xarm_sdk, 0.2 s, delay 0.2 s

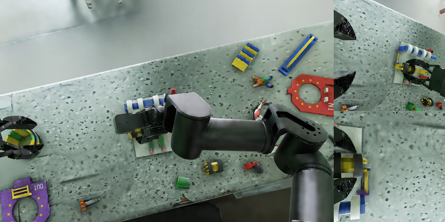R 413 32 57, 13 39 -91, 99 4 16, 43. L 400 300 211, 14 -56 -82, -97 -25 0, 55. Camera 148 -13 1018, 31 -5 -95, -17 -99 0
right.set_servo_cartesian([413.1, 32.3, 57.4, 170.1, -22.2, 96.4])
right.set_gripper_position(351)
left.set_servo_cartesian([399.8, 300.2, 211.3, -179.8, -35.1, -75.9])
left.set_gripper_position(446)

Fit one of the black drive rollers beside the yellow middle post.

right.set_servo_cartesian([412.2, 34.4, 54.2, 169.8, -26.0, 96.5])
right.set_gripper_position(0)
left.set_servo_cartesian([399.8, 300.1, 211.2, -179.8, -35.1, -75.9])
left.set_gripper_position(451)
